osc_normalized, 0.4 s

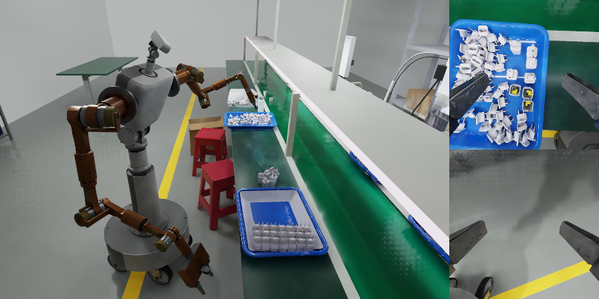R 605 -443 -189, 49 -2 -87, -1 -100 1, 84. L 503 909 186, 41 16 -90, 36 -93 -1, 82. Base. Head 48 45. Camera 922 -1166 857, -28 85 -45, 95 31 0

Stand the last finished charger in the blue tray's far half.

[0.000, 0.000, 0.000, 0.000, 0.000, 0.000, -1.00, -0.023, -0.007, 0.011, -0.008, 0.010, 0.001, -1.00, 0.000, 0.000, 0.000, 0.000, 0.000]
